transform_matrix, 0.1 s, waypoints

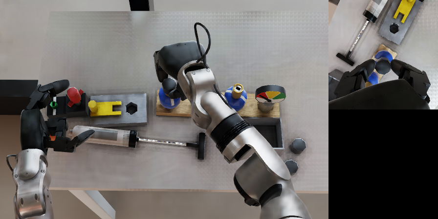R 382 15 103, -13 22 -97, 87 50 -1, 28, tips -12 65 128, -13 101 126, -47 42 59. L 313 187 156, 50 -86 -2, 86 50 0, 96, tips 17 29 123, 16 142 132, 45 42 56. Camera 8 -4 865, 39 4 -92, 2 -100 -3
right matrix: -0.482 0.866 -0.134 0.382 0.837 0.500 0.223 0.015 0.260 -0.005 -0.966 0.103; gripper: 0.028; thumb: -0.012 0.065 0.128; index: -0.013 0.101 0.126; middle: -0.047 0.042 0.059
left matrix: -0.007 0.863 0.505 0.313 0.019 0.505 -0.863 0.187 -1.000 0.004 -0.020 0.156; gripper: 0.096; thumb: 0.017 0.029 0.123; index: 0.016 0.142 0.132; middle: 0.045 0.042 0.056

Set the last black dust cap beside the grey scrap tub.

right matrix: -0.480 0.868 -0.130 0.383 0.838 0.497 0.225 0.017 0.260 -0.001 -0.966 0.121; gripper: 0.016; index: -0.013 0.102 0.126
left matrix: -0.007 0.863 0.505 0.313 0.019 0.505 -0.863 0.187 -1.000 0.004 -0.020 0.157
